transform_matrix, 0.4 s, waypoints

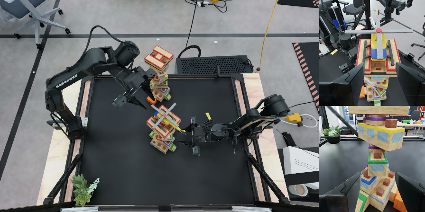R -52 -82 105, 1 98 -18, 100 -1 0, 46. L 1 59 388, -57 -66 -49, -76 65 1, 42. Camera -295 17 1010, 41 0 -91, 0 -100 0
right matrix: -0.003 1.000 0.006 -0.052 0.177 -0.006 0.984 -0.082 0.984 0.004 -0.177 0.105; gripper: 0.046
left matrix: -0.314 -0.761 -0.567 0.001 -0.382 0.648 -0.658 0.059 0.869 0.010 -0.495 0.388; gripper: 0.042

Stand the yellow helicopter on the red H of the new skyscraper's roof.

right matrix: -0.003 1.000 0.007 -0.052 0.177 -0.006 0.984 -0.082 0.984 0.004 -0.177 0.105
left matrix: -0.313 -0.762 -0.567 0.002 -0.383 0.648 -0.658 0.061 0.869 0.011 -0.494 0.389; gripper: 0.043
